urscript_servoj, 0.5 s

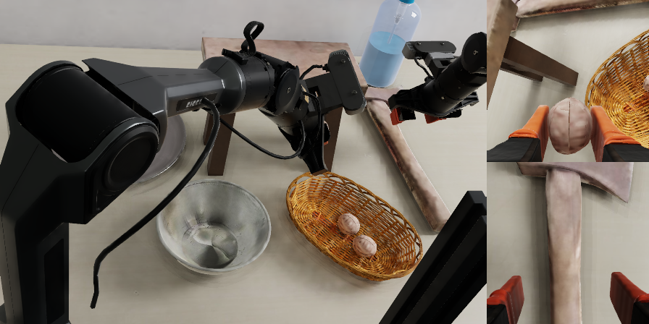R joints -8 111 -75 5 37 -6, 448 -281 93, 41 5 -91, 12 -99 0, 67. L joints -47 97 -69 -11 24 46, 310 -44 177, 43 -53 -73, -90 -22 -37, 31. Camera -263 201 704, 68 -18 -71, -11 -98 14
servoj([-0.1438, 1.9451, -1.3072, 0.0814, 0.6526, -0.1107]) # right
rq_move(84) # right
servoj([-0.8133, 1.6989, -1.2090, -0.1999, 0.4108, 0.7975]) # left
rq_move(176) # left

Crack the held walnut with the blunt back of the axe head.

servoj([-0.1416, 1.9823, -1.3050, 0.0786, 0.6118, -0.1007]) # right
rq_move(86) # right
servoj([-0.7949, 1.5012, -0.9520, -0.2177, -0.0753, 0.3038]) # left
rq_move(191) # left
